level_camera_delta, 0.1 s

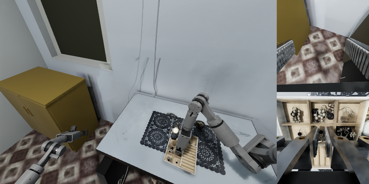R 210 640 338, -1 100 2, 43 -1 90, 11. L -423 750 541, 2 68 74, 100 -3 -1, 81. Base. Camera 683, 0 59 81, 100 1 0

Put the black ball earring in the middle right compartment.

R502508499500500500497 L500500500 B500500500
